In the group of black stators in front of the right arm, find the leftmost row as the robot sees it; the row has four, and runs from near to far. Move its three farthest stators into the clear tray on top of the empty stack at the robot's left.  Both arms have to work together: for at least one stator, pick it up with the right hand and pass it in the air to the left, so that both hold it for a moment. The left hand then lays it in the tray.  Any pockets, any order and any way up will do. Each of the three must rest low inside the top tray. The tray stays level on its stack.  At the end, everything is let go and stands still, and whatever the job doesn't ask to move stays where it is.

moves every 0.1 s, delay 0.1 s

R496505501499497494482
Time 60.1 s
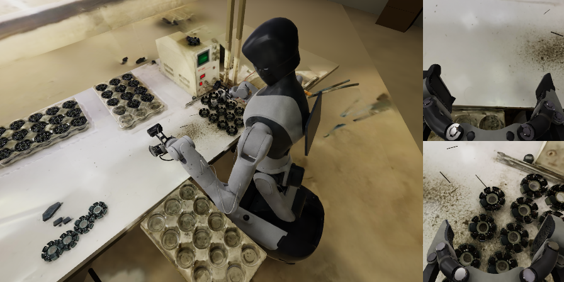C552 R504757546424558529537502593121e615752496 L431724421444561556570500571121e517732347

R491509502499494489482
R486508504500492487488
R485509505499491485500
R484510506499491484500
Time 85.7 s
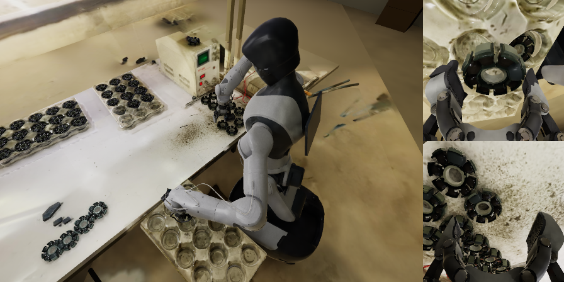C552 R518776509497599485404493473102e572664551 L467777349504599515565486574085e534689315

R507510518510499498500 L496508479491500502490e496491499
R505506512506499499500 L499506486494499501490e495490499
R503508509504500500500e491492492 L499507490496500501490
R502509508504500500500e489492491 L499509492496500501490
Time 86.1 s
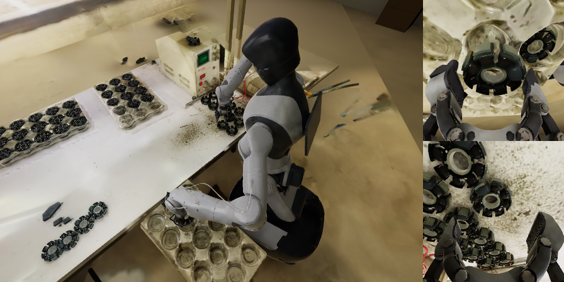C552 R520779513499600494404498472102e570663549 L465780343501600506566495575085e533687314

R503509508504499499500 L500509492497500500490
R501507507503500500500 L500508493497500500490
R501507507 L499507493
R501507507502500500500 L500506495
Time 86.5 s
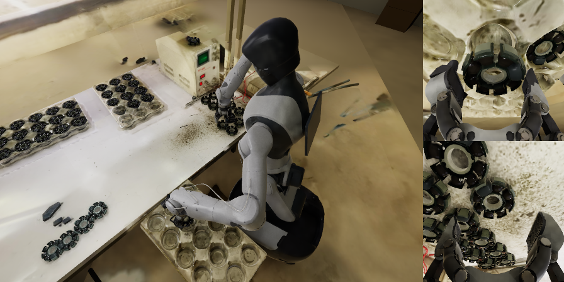C552 R520781514499600497404499471102e567662546 L465783341500600503566498575085e532686314

R501507507e492497494 L500506494498500500490
R502507506503500499500e492496492 L500506495
R501504507503499499500 L499505495498500500490
R500503505 L499503495
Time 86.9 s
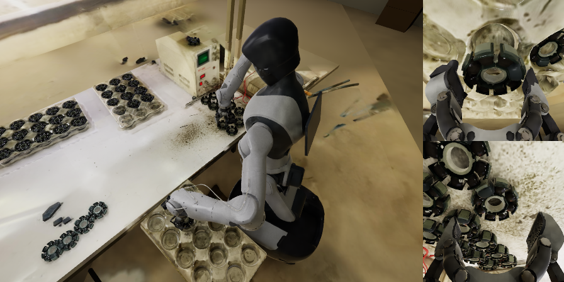C552 R521784515500600499404500471102e565661545 L465785340500600501566499575085e531686315

R501502505 L499501497
R501501505 L500500498
R500501505 L500500498
R500501505 L500500498
R500501505 L499500497
R501501504 L499500497
R501501504 L500500498
R501501503
R501501503
R501501503
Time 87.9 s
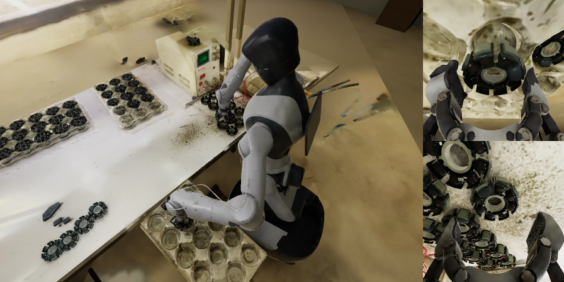C552 R521784516500600499404500471102e565662545 L465785339500600501566500575085e530686315

R500500502
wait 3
R499510501 L499509500
R499520501 L499519500
R501527499 L501527499
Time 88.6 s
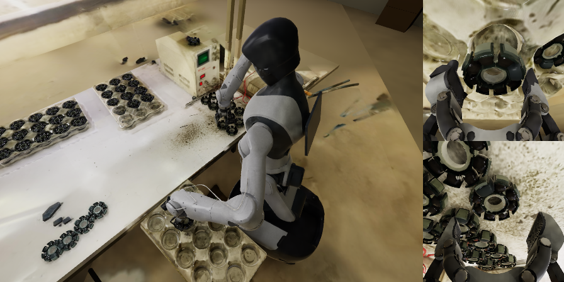C552 R520786517500600500404500471102e564663545 L464788339499600500566500575085e529685315

R501530498 L500529500
R501523498 L501521500
R502514498 L501512499
R500506499500500500460 L500505500500500500515
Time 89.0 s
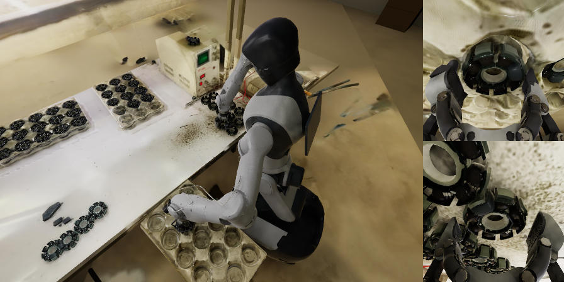C552 R521796517500600500404500471102e561670544 L465797339500600500566500575085e522684317

R500502499500500500460 L499502500500500500515
R500501500500500500460 L499500501500500500513
R500501500500500500460
R500500500500500500460
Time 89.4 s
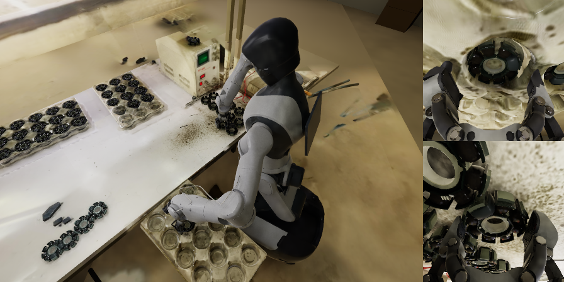C552 R521797516500600500404500471091e561670544 L464798339499600500566501575098e522684317

R500500500
R500501500
R500492500 L501492500
R500483500 L501483500
R498472500 L499474500
R496466500 L499468500
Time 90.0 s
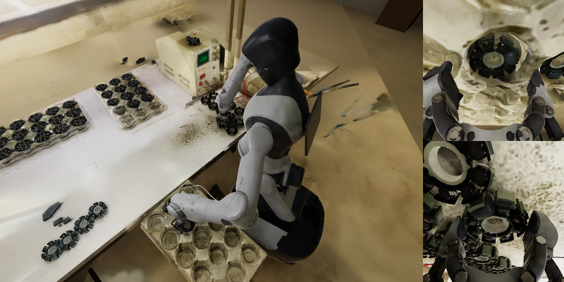C552 R522793516501600500404501471091e562668544 L465793339500600500566500575098e525685316

R495476500 L498480500
R496490500 L498493501
R499498500
hold
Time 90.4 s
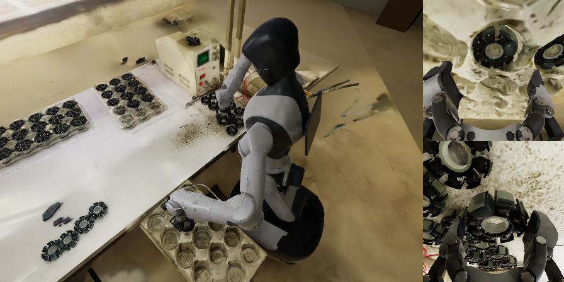C552 R521786516501600500404501471091e564663545 L464786339499600500566501575098e529686315

R498499500
R498499500
R498499500
R499499499
hold
hold
R498499500
R498499500
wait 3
R495496490495500501490 L502497510505500499510
R491492481491500502490 L504493520510500497510
R487489475487501503490 L503489528514499497507
R485488472485501503490 L501486532516498497500
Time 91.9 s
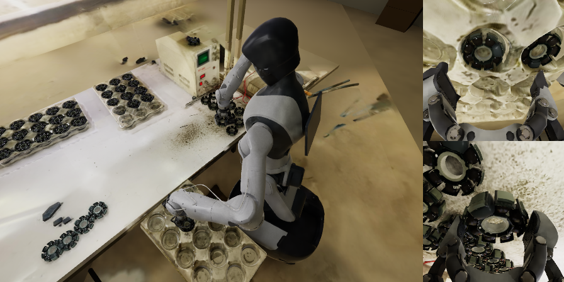C552 R519784511499600491404496471091e565663546 L466785345503599510566491574107e530686315

R484488471484501503490 L502486532516498497500
R484489470483501502490 L502486532516499497500
R484489470483501502490 L503487532516499496500
R485489470484501503490 L503487532516498496500
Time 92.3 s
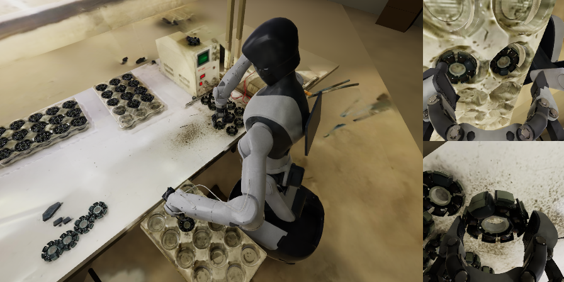C552 R512778497495594465405485474091e566666547 L468778361509593536563467570108e531688315

R485489470484501503490 L504488532516498496500e500508501
R485488470484501502490 L504488533516499497500e500509502
R484488470484501503490 L504488533516499496500
R484488469483501503490 L504487533517499496500
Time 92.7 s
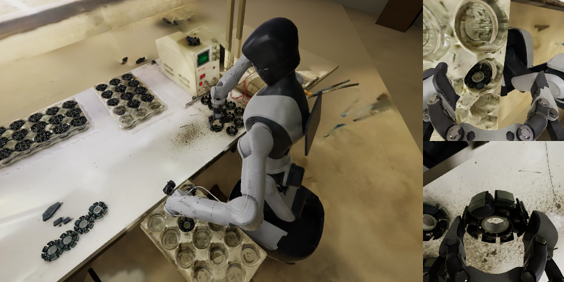C552 R506773486492585447405477479091e566670548 L470774373513583555560450562108e530690315

R486489469483501502490 L503487533516499496500
R485489469484500502490 L504488533516498496500
R485489468484500502490 L504488533516499496500
R485488467483500503490e495526497 L505488532516499496500
